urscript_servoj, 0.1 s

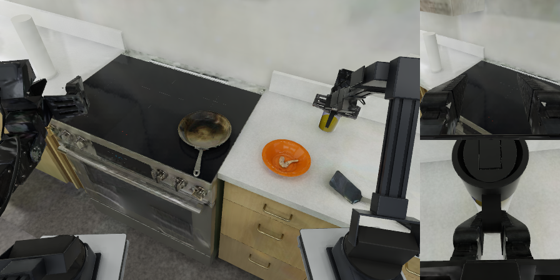R joints -11 43 2 -87 14 101, 572 -463 113, 60 -38 -71, -54 -84 0, 18. L joints 2 -54 68 1 -13 -2, 300 315 450, 100 6 -4, 7 -100 5, 66. Camera -199 24 795, 68 -3 -73, -3 -100 1
servoj([-0.1948, 0.7459, 0.0266, -1.5191, 0.2429, 1.7671]) # right
rq_move(185) # right
servoj([0.0288, -0.9487, 1.1797, 0.0154, -0.2257, -0.0381]) # left
rq_move(0) # left

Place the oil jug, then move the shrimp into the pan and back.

servoj([-0.1952, 0.7487, 0.0311, -1.4945, 0.2504, 1.7427]) # right
rq_move(255) # right
